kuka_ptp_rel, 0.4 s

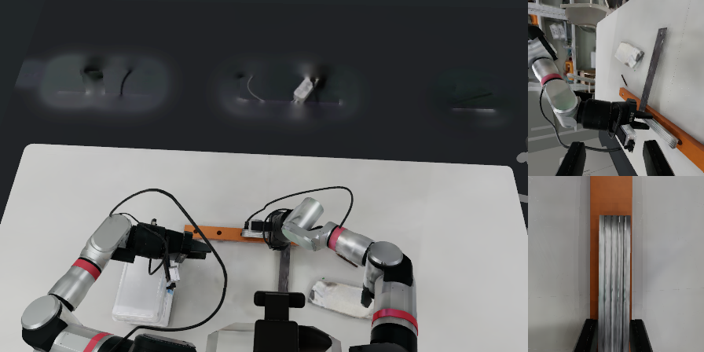R joints -78 -30 73 -66 107 -50 54, 414 6 47, 11 34 -93, 99 -4 10, 26. L joints -29 73 -25 -91 -37 -69 98, 301 194 241, -6 -93 -37, -8 37 -93, 49. Camera 27 6 1352, 42 3 -91, 4 -100 -1

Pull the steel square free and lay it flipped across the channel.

R: PTP_REL {A1 0.22, A2 0.65, A3 -0.04, A4 1.24, A5 -0.14, A6 0.38, A7 -0.84}
R: GRIP(0.0)
L: GRIP(50.2)
